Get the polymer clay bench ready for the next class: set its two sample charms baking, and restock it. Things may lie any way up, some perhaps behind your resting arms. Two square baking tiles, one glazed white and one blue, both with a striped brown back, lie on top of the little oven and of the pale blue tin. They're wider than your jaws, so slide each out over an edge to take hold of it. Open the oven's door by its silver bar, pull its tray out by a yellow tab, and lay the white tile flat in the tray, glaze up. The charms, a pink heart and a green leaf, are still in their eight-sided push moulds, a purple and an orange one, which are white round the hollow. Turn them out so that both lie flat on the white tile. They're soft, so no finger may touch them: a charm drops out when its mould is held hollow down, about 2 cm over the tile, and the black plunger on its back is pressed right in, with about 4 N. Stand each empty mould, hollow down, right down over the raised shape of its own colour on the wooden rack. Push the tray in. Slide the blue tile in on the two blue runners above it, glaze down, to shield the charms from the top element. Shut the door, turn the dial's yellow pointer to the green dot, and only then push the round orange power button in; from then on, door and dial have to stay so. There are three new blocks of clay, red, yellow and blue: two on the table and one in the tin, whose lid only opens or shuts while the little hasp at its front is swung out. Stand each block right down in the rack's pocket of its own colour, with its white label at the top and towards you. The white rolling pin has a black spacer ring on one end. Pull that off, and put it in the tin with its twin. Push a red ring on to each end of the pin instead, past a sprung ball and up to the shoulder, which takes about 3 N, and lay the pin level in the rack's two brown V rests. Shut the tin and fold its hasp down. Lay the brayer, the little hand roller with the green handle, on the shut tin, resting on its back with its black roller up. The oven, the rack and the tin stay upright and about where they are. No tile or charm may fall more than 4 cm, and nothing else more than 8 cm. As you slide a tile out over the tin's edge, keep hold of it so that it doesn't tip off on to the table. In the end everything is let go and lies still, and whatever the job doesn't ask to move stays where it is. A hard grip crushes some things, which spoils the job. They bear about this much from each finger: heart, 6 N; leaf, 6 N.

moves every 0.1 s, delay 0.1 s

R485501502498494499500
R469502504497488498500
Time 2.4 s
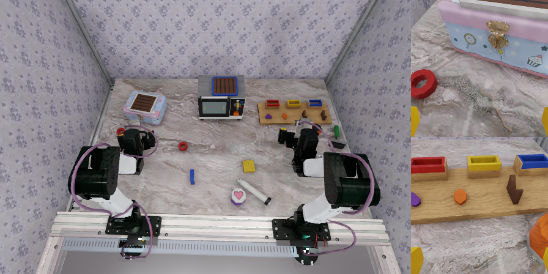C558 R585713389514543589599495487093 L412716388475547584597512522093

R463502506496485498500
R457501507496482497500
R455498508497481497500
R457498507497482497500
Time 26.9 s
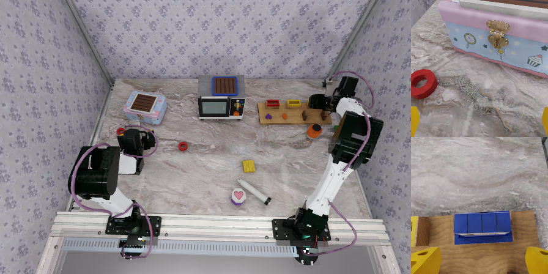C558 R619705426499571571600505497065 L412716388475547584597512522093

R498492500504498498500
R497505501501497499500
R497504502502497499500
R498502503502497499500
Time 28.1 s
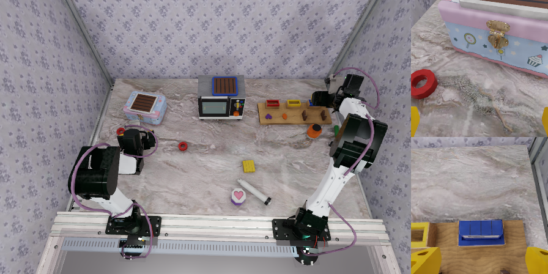C558 R619705427498569573600504499065 L412716388475547584597512522093

hold
L515500496497505502500
L530499493495511503500
L535499491494513504500
L537498487493514505500
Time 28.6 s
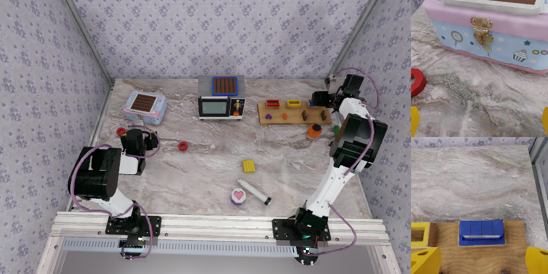C558 R619705427498569573600504499065 L419715388481548585598513514093

L538501484491515506500
L535504484490514506500
L536505483490515506495
L537504484489515507495
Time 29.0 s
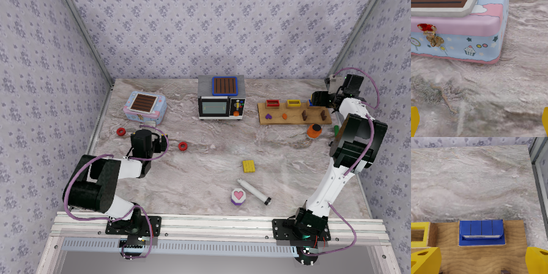C558 R619705427498569573600504499065 L431715384492553584598518498091

L535501487491514506500
L536497489492515506500
L537495490492515506500
L535495490493514506500
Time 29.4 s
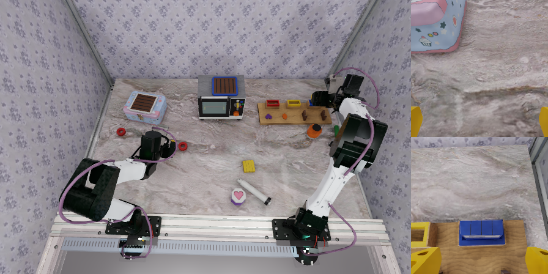C558 R619705427498569573600504499065 L445716380503561579595523478089

L537494489493515506495
L538495488492515506495
L534494489493514506500
L536494489493515506500
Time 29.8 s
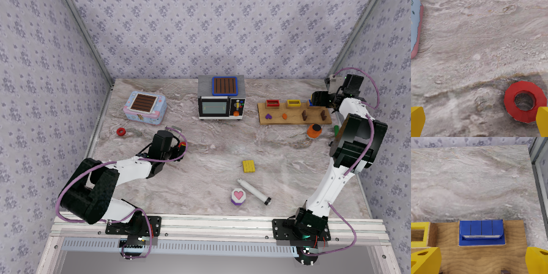C558 R619705427498569573600504499065 L457715377512566574589525463084

L537497487492516506500
L534498487492515506500
L536501486490515506500
L538504485489516507500
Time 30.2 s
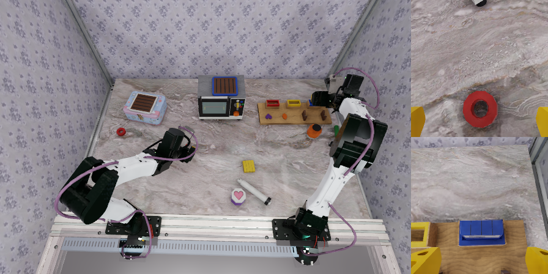C558 R619705427498569573600504499065 L469713374520570568582527449084

L535505485490515507500
L536504484490516507495
L537504483489517508495
L534503484490516507500
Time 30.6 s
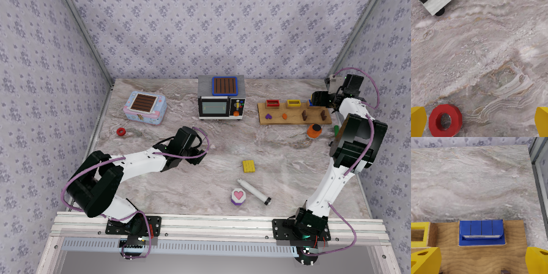C558 R619705427498569573600504499065 L482713371526576560571527435080

L536503483490517507500
L536504481489518508500
L533504482490516507500
L535503481489517507500
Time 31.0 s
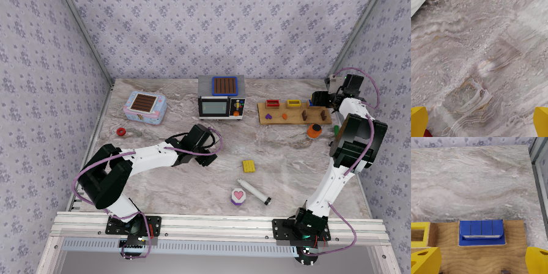C558 R619705427498569573600504499065 L494712368531581550559525423080

L535504480489518508500
L532504481489517508500
L533505479489518508494
L534505477488518509494
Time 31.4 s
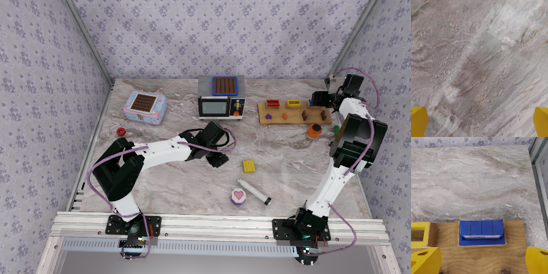C558 R619705427498569573600504499065 L505712366534585541547523415077

L531505479489517508500
L532505477489518508500
L528506477489517509500
L527506478489517509500
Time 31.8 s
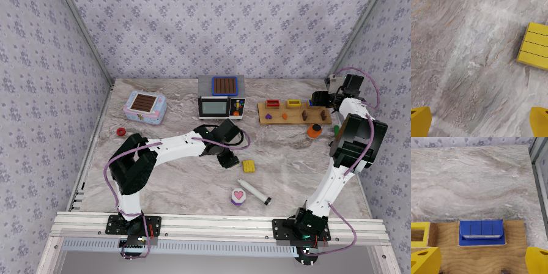C558 R619705427498569573600504499065 L520711362536589529530519407074

L516507480491513508500
L510507480491511507500
L508507482491510507500
L511506484492510506500
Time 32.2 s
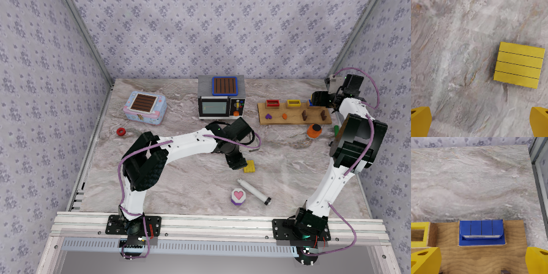C558 R619705427498569573600504499065 L526711360535591522521515404074

L510506484492509506500
L506506483493508506500
L505506484493508506500
L505506485493507506500
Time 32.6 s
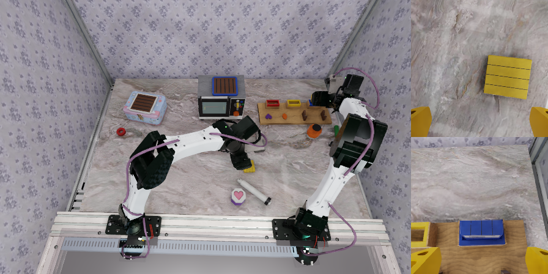C558 R619705427498569573600504499065 L529711358534592518516514402074

L505506486493507505500
L505507486493507505500
L501507486494506505500
L499507487495505505500
